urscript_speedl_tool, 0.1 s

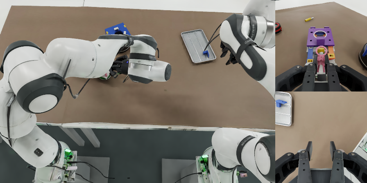R 409 783 553, 0 100 0, 39 0 -92, 40. L -124 899 591, -76 50 42, 48 -1 88, 18. Camera 1031, 2 90 44, 100 -2 0

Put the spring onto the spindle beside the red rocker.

speedl(in_tool([0.000, 0.000, 0.000, 0.00, 0.00, 0.00]), a=5) # right
rq_move(137) # right
speedl(in_tool([-0.015, -0.003, 0.008, 0.00, 0.00, 0.00]), a=5) # left
rq_move(255) # left
